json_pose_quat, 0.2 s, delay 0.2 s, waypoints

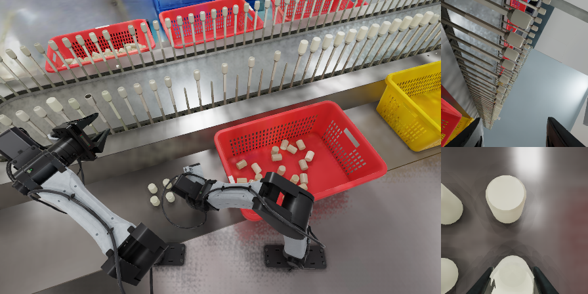R 234 102 32, 56 17 -81, 34 -94 3, 27. L 264 335 384, 91 -34 -23, 34 31 89, 48. Camera -116 -4 874, 54 3 -84, 2 -100 -2
{"right": {"position": [0.234, 0.102, 0.032], "rotation": [0.038, -0.936, -0.169, -0.305], "gripper": 0.027}, "left": {"position": [0.264, 0.335, 0.384], "rotation": [0.573, 0.536, 0.573, 0.237], "gripper": 0.048}}

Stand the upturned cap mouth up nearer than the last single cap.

{"right": {"position": [0.234, 0.103, 0.033], "rotation": [0.038, -0.936, -0.166, -0.309], "gripper": 0.023}, "left": {"rotation": [0.574, 0.536, 0.573, 0.236]}}
